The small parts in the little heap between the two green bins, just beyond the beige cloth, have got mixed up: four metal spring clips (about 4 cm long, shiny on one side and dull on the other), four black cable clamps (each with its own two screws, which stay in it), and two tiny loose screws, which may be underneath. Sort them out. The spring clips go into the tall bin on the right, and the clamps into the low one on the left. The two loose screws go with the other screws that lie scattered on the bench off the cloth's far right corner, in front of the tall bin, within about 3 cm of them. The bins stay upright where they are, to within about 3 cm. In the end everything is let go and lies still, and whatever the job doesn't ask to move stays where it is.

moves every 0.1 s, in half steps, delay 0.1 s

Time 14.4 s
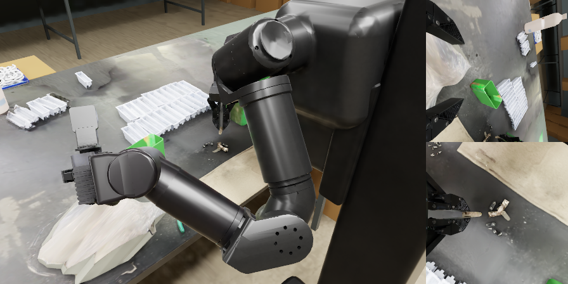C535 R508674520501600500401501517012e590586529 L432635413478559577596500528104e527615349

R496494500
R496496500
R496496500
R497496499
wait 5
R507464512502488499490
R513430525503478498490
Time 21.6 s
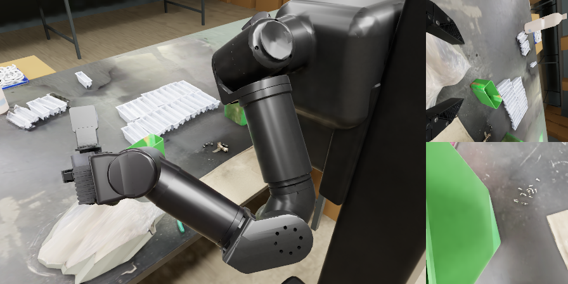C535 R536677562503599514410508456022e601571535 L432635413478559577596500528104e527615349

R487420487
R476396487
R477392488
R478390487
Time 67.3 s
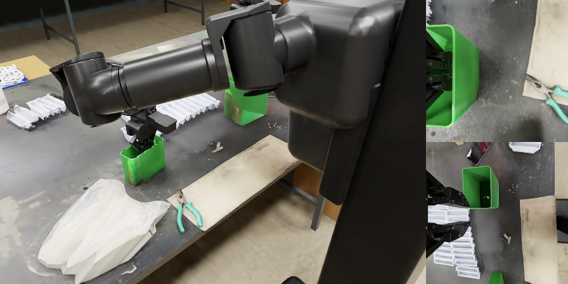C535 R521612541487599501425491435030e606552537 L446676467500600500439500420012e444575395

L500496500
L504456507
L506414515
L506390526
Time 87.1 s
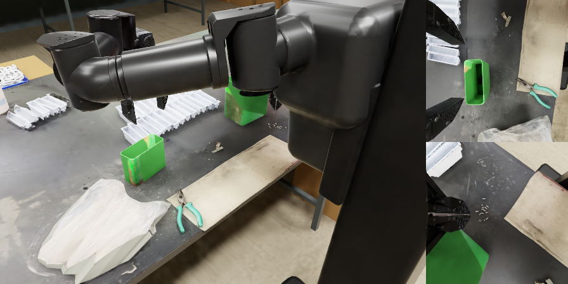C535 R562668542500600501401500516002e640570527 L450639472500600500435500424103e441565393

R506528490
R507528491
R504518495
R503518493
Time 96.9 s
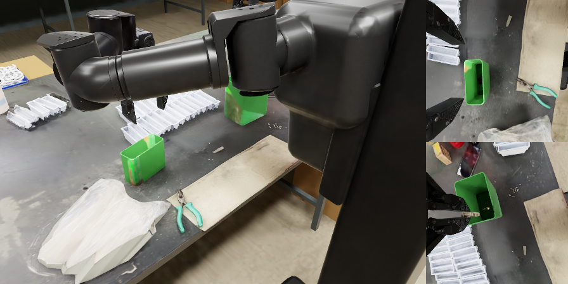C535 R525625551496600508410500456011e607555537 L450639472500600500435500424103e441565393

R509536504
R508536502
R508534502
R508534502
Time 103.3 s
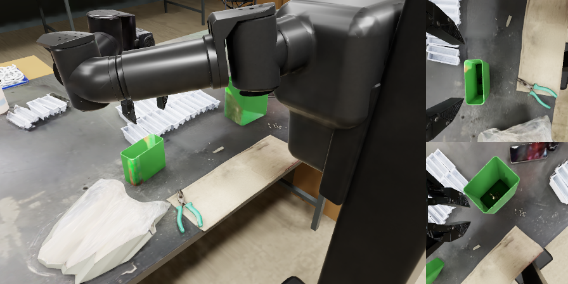C535 R521625536498600500497500400030e584541533 L450639472500600500435500424103e441565393

hold
hold
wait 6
R489524490501498497500e485512498
R466588462501488495500e447540490
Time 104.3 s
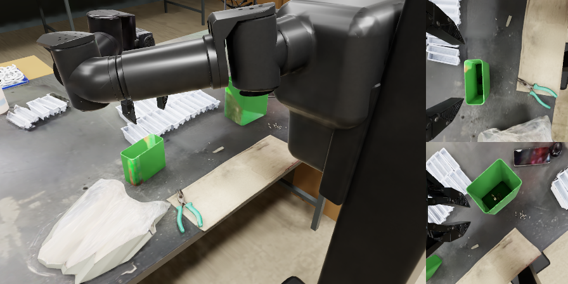C535 R520625536498600502501502400030e582540532 L450639472500600500435500424103e441565393

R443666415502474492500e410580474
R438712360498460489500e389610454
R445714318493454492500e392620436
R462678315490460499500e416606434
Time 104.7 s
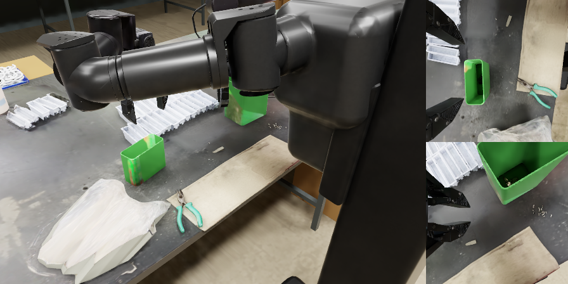C535 R507656518500600504522504402030e567554526 L450639472500600500435500424103e441565393

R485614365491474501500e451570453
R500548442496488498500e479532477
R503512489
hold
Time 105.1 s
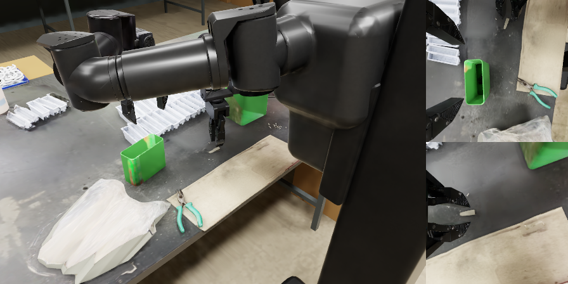C535 R503676496500600500537500407030e556566518 L450639472500600500435500424103e441565393

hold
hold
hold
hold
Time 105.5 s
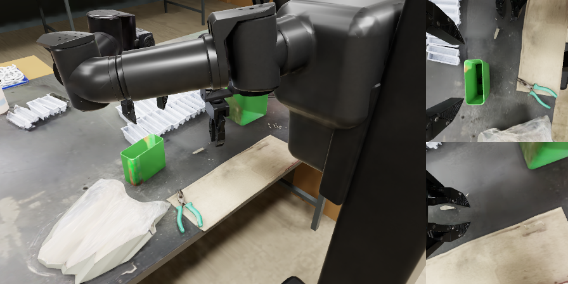C535 R503676496500600500537500407030e556567517 L450639472500600500435500424103e441565393

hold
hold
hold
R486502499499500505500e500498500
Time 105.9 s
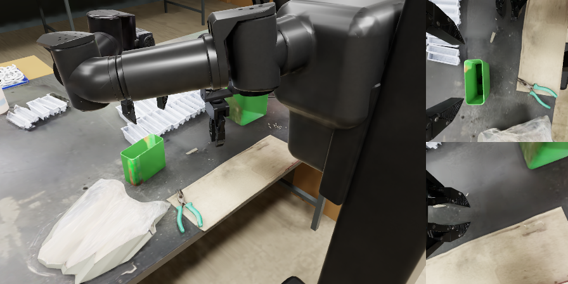C535 R503676496500600500537500407030e556566517 L450639472500600500435500424103e441565393

R450504497496500516500e498492501
R416502496495498526500e495486499
R400496497493494532500e493482497
R408490494494492529500e493482497
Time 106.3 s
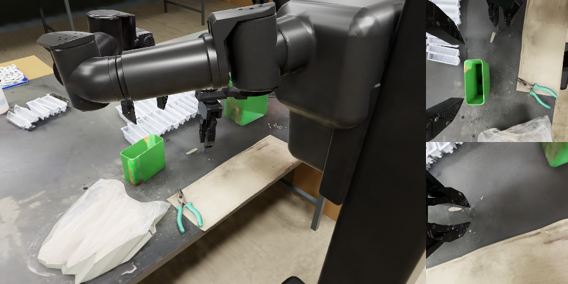C535 R491676494486599496538502407030e556565517 L450639472500600500435500424103e441565393

R442490500497492518500e493488497
R477494500500496507500e496494498
R495500503
hold
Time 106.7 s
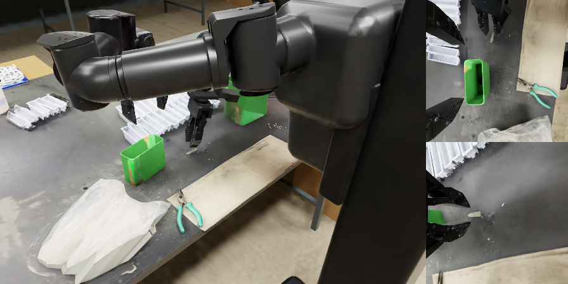C535 R481675494475597493541504409030e555563517 L450639472500600500435500424103e441565393

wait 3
R504510502500500500493
R509520507500500500493
R515528505499500498494
R516528507e516534507
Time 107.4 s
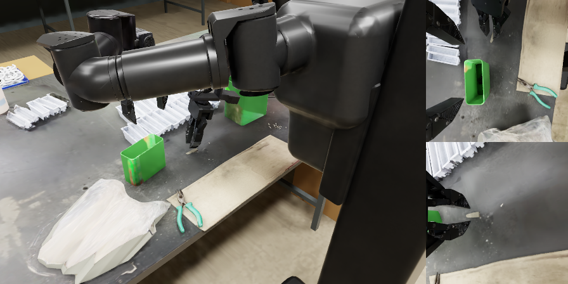C535 R481677495475597493541504409025e556565517 L450639472500600500435500424103e441565393

R509528504e514538503
R506528494
R503516493498500501477
R501506497500500500477
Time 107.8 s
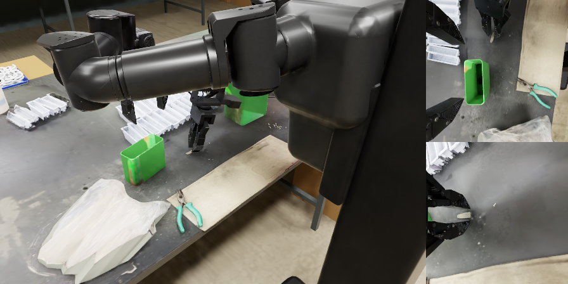C535 R482682496475597493541504409019e557570517 L450639472500600500435500424103e441565393

R502502499500500500485
R502502499500500500490
R504502500500500500490
R504502500499500498490
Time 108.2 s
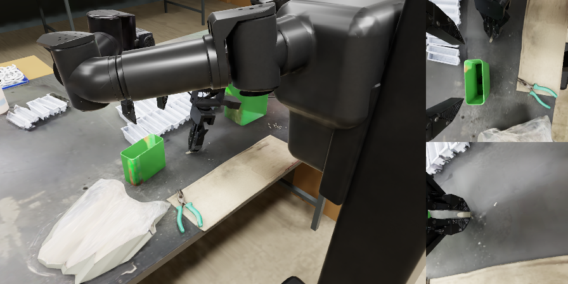C535 R482682495475596493541504409011e557570518 L450639472500600500435500424103e441565393

R506478510499506498490
R510454520500510500490
R510438548501522502490
R517442567501532502490
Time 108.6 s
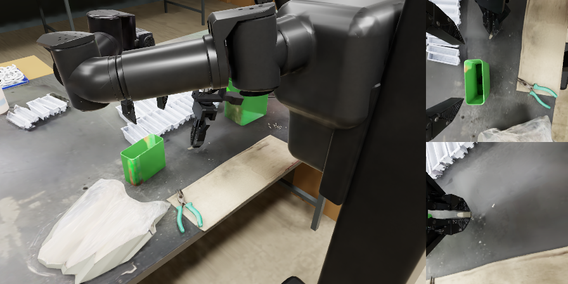C535 R484677498475597494535504407011e560568520 L450639472500600500435500424103e441565393

R508464549501522502490e532502523
R500486516498506501490e514510508
R498498492
hold
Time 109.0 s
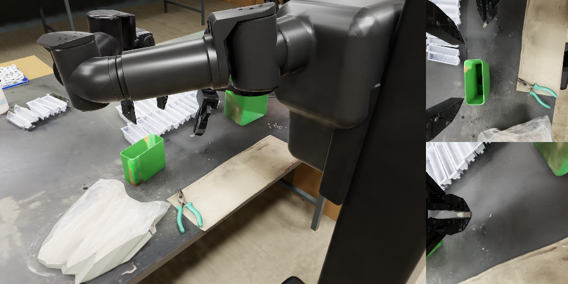C535 R486672505474597497524504403011e565567524 L450639472500600500435500424103e441565393

hold
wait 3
R518478522499516498490
R536456541498532497490
R540442555498536497490
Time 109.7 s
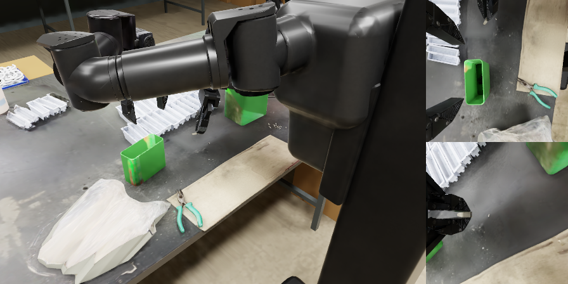C535 R489669508476597498516502401011e567566525 L450639472500600500435500424103e441565393

R539440554495536496490
R537440555495538496490
R538442556498538497490
R539442558498536497490
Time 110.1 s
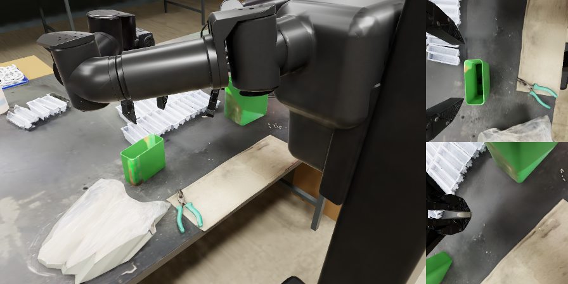C535 R498658518480598501488499401011e577563531 L450639472500600500435500424103e441565393

R539442558498536497490
R538440559498538497490
R541444557498538497490
R544444558498538497490
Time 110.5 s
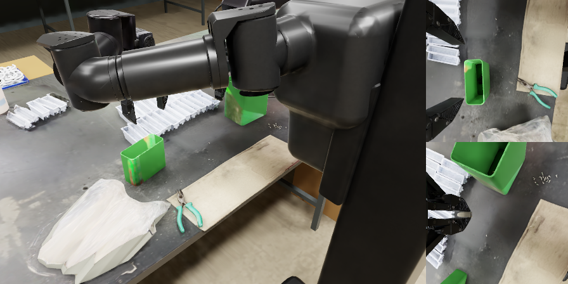C535 R507646529484599503461497408011e586557535 L450639472500600500435500424103e441565393

R545444557497538495490
R548444565497538495490
R552442571500536496490
R555444572500536496490
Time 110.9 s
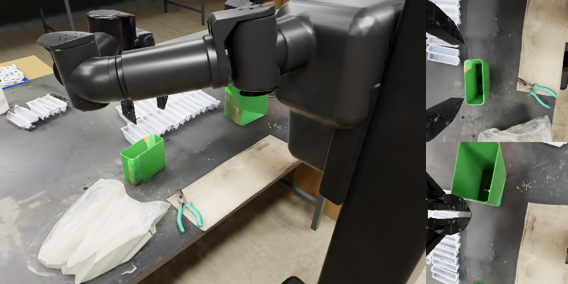C535 R517635540489599504438496422011e596552537 L450639472500600500435500424103e441565393

R554446570498534497490
R535480547499520498490
R513512522502506499490
R504530502
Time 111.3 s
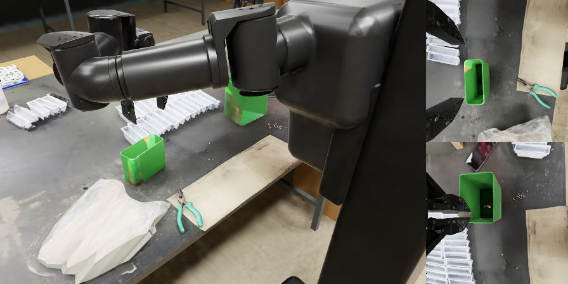C535 R525627551492600504424497435011e603548537 L450639472500600500435500424103e441565393

R504532502
R504532502
R504532502
R504532502
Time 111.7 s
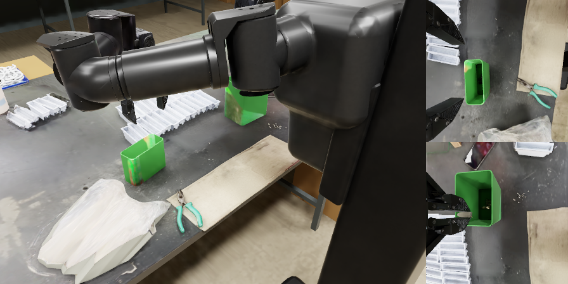C535 R526633552492600505425497434011e603550537 L450639472500600500435500424103e441565393

R505532504
R504522502
R503522501
R502528503
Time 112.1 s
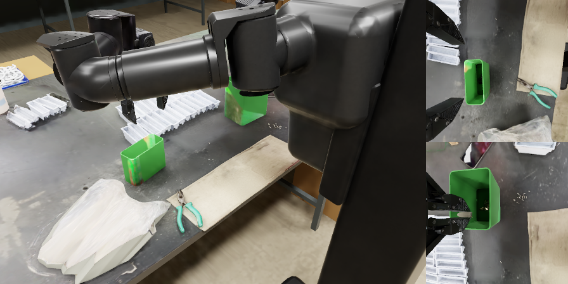C535 R527638553492600504425497434011e603553537 L450639472500600500435500424103e441565393

R504532502
R504532502
R504532502
R504532502
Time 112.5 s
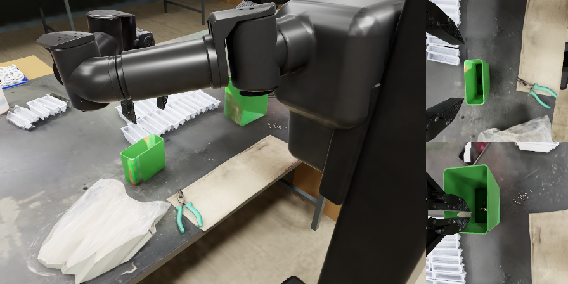C535 R528644554492600505425497434011e603555537 L450639472500600500435500424103e441565393

R504532502
R504532502
R504522502
R504522502
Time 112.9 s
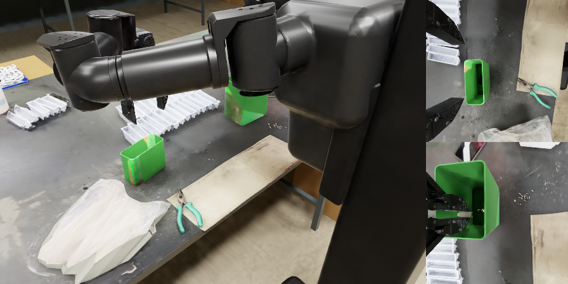C535 R529650555492600504424497435011e602557537 L450639472500600500435500424103e441565393

R502528503
R504532502
R504532502
R504532502
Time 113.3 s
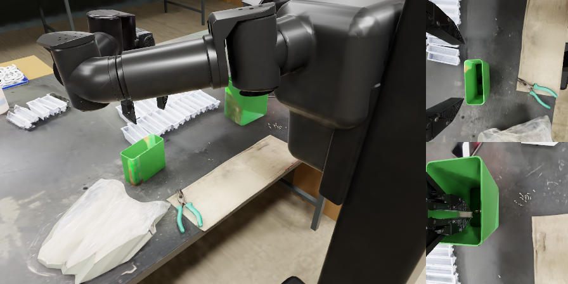C535 R529655556492600504425497434011e602559537 L450639472500600500435500424103e441565393

R504532502
R504532502
R504530502
R503522501
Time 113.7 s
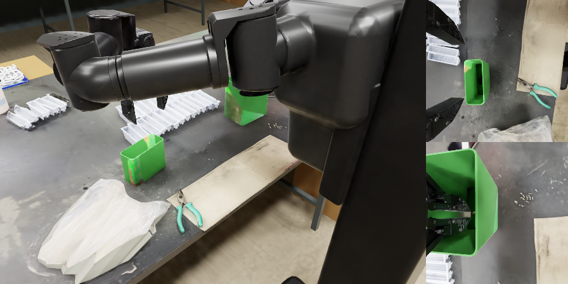C535 R530661557492600504424497435011e601562537 L450639472500600500435500424103e441565393

R502522503
R502528503
R504532502
R504532502
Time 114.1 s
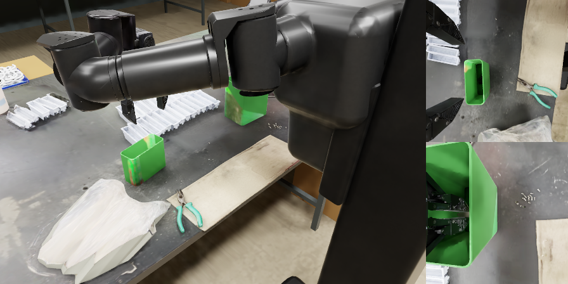C535 R531665557492600504424497435011e600564536 L450639472500600500435500424103e441565393

R504532502
R504532502
R504532502
R505530504
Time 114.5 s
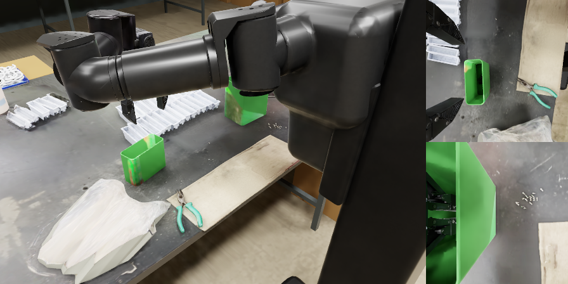C535 R531671558492600504424497435011e598566536 L450639472500600500435500424103e441565393

R504522502
R501520502
R501520502
R502514499500500500514
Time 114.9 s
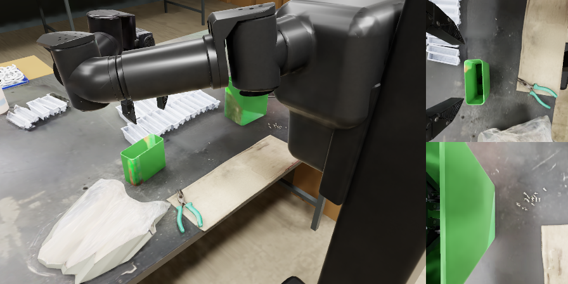C535 R532675559492600504424497435011e597568536 L450639472500600500435500424103e441565393

R500504500500500500512
R497498499500500500510
R498496501
R494454494
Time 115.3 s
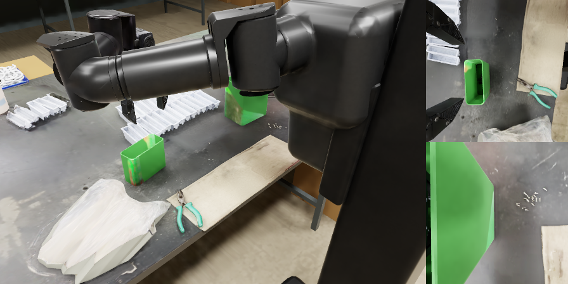C535 R532676559492600504424497435021e598568536 L450639472500600500435500424103e441565393

R489410490
R481384492
R483378494
R483378491
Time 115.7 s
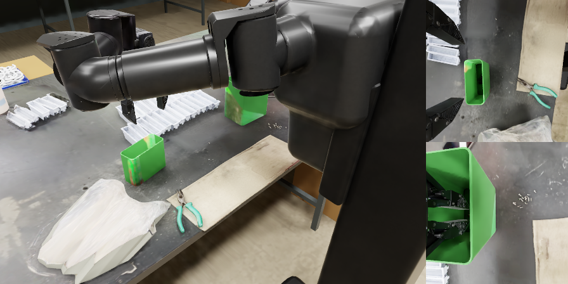C535 R531660556493600503424497435022e601562537 L450639472500600500435500424103e441565393

R483378491
R475394478502508503509
R466412467501518502509
R459432447500528500507
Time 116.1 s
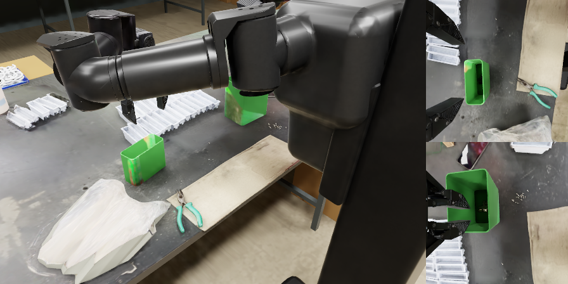C535 R528637552493600504421497439026e604552537 L450639472500600500435500424103e441565393

R454442439499534498500
R454446430497534499500
R450446432499534498500
R450446432499534498500
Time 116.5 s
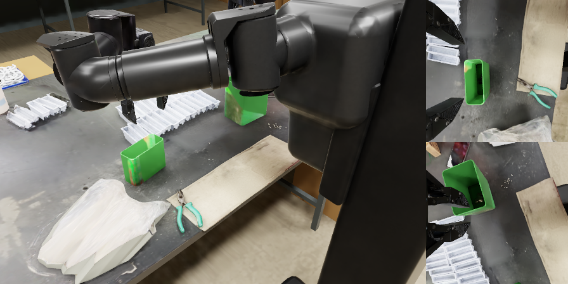C535 R519626540496600503407497463030e603548537 L450639472500600500435500424103e441565393

R449446430498534501500
R470466457500518500500
R489486486e491484496
hold
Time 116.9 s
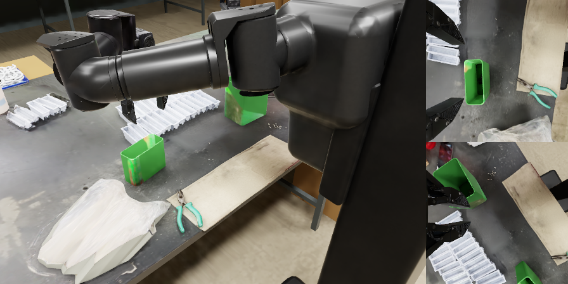C535 R512618530497600503402497480030e598544536 L450639472500600500435500424103e441565393

hold
hold
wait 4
R496510500500502500500e498506501
R486536499500508500500e485524502
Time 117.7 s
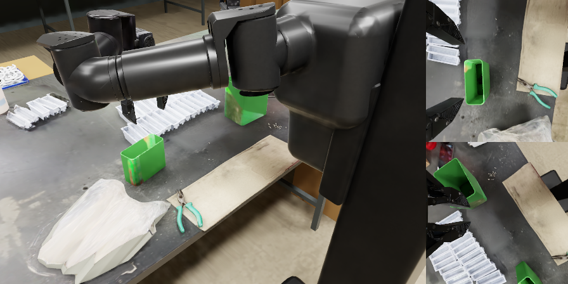C535 R511618530497600504402498481030e597544536 L450639472500600500435500424103e441565393

R473574493499516498500e468550501
R464606482496522498500e454576497
R461630470496528498500e447598490
R463644454493532497500e447612481
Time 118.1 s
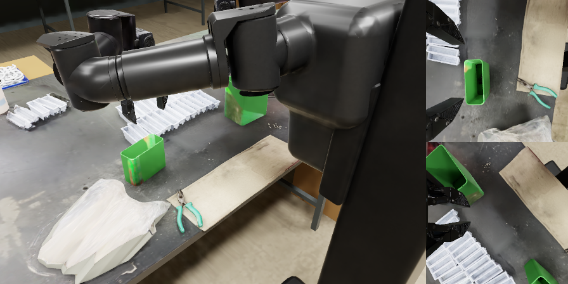C535 R505633530497600505400498494030e591554535 L450639472500600500435500424103e441565393

R469650437492532498500e449620470
R477646430492532498500e458622460
R485634425492532498500e465614453
R494612427492530498500e476598452
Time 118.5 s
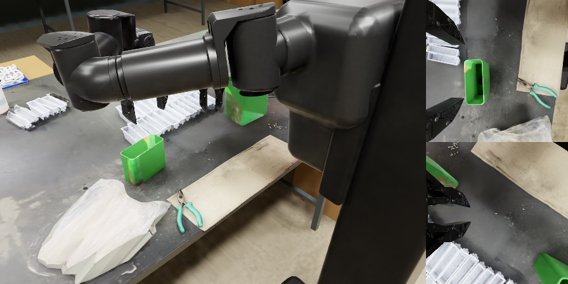C535 R498661521499600503402498518030e582576530 L450639472500600500435500424103e441565393

R500584437493522497500e484574458
R503552459495514499500e493546472
R502522480497506499500e500520488
R501504497
